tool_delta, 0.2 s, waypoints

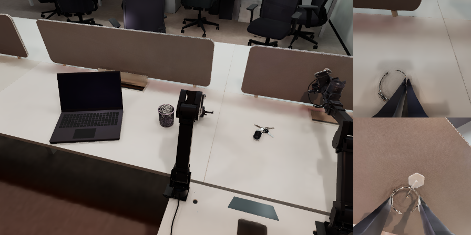R 797 731 1093, 27 0 96, 82 -53 -23, 52. L 127 927 1052, 16 66 74, 98 -2 -19, 1. Camera 939, 0 68 73, 100 0 0

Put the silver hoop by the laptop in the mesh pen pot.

R484488501501498499489 L496490503505500498499
